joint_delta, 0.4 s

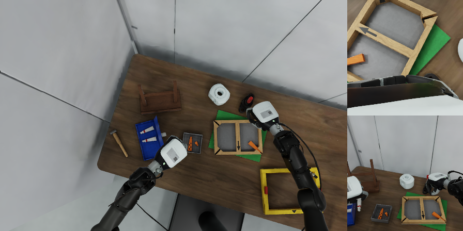R joints -56 -7 38 34 -50 0 36, 548 57 53, -29 30 -91, 72 69 0, 0, tips -51 144 165, -48 161 162, -38 120 98, -57 127 97, -78 130 93. L joints 12 66 11 -29 45 -23 -20, 338 356 154, 17 3 -98, 59 -81 8, 16, tips 59 134 170, 56 171 163, 42 123 105, 60 125 99, 80 126 100. Camera 303 350 1218, 14 4 -99, 27 -96 0

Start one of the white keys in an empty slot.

R500500500500499499499500t500499500i500499500 L372521328553559470608484i500500500m500500500
